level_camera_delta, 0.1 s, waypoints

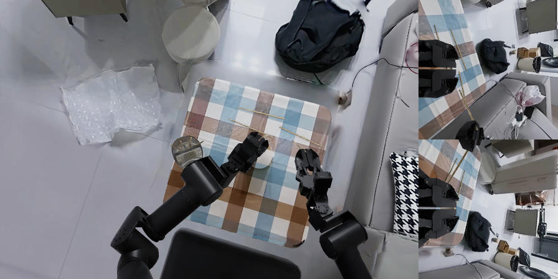R 345 1268 157, -2 51 86, 100 -2 3, 3. L 189 1268 205, 54 63 56, 76 -7 -65, 3. Camera 1520, 1 99 16, 100 -1 0

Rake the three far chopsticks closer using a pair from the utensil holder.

R536516506501502501497 L538517516500498499497
